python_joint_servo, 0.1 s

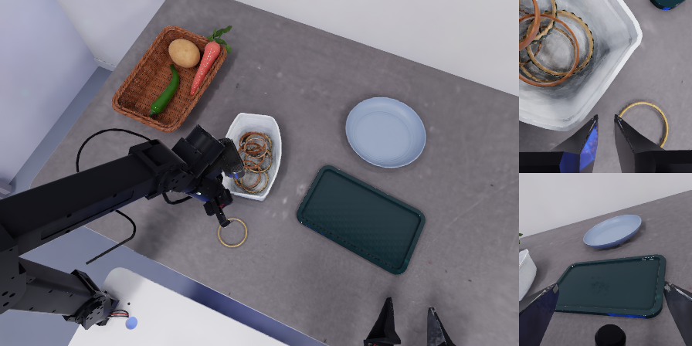R joints 6 0 0 -10 -10 17, 232 -249 138, 95 27 -18, 20 -93 -32, 88. L joints -18 94 58 -37 17 19, 304 145 70, 17 -37 -91, -66 -73 18, 13. Camera 133 -7 784, 33 15 -93, 39 -92 0
right.servo_j([0.098, -0.001, 0.000, -0.168, -0.169, 0.295])
right.gripper.move(0.088)
left.servo_j([-0.311, 1.634, 1.007, -0.639, 0.290, 0.323])
left.gripper.move(0.013)

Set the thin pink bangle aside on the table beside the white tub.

left.servo_j([-0.272, 1.679, 1.138, -0.749, 0.320, 0.444])
left.gripper.move(0.014)
